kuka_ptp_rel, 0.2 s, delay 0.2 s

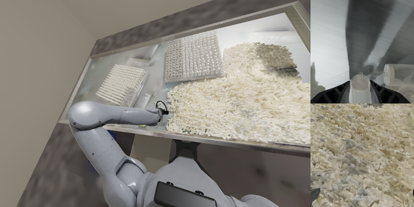R joints -5 40 -4 -99 60 10 64, 250 -492 206, 69 42 -59, 51 -86 -1, 82. L joints 146 56 -107 -124 33 10 -31, 388 193 15, 44 -3 -90, 6 100 0, 18. Camera 182 -4 725, 32 34 -88, 12 -94 -32

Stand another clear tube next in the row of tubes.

L: PTP_REL {A1 -4.40, A2 -0.78, A3 -0.23, A4 -2.19, A5 -1.73, A6 -2.35, A7 -0.92}
L: GRIP(8.0)
